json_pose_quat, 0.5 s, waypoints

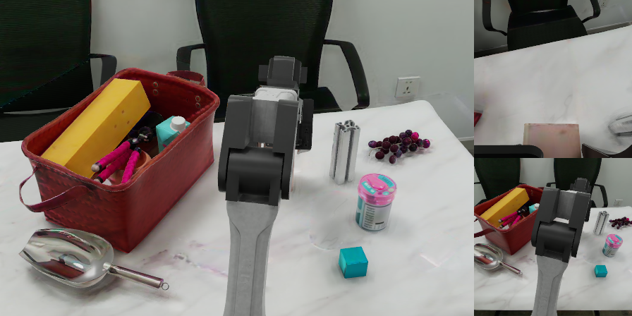R 428 -331 89, 60 -41 -69, -57 -82 0, 74. Camera -408 224 821, 70 -38 -60, -48 -88 0
{"arm": {"position": [0.428, -0.331, 0.089], "rotation": [0.119, 0.878, -0.272, 0.376], "gripper": 0.074}}

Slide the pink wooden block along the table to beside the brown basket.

{"arm": {"position": [0.428, -0.331, 0.073], "rotation": [0.115, 0.882, -0.273, 0.365]}}
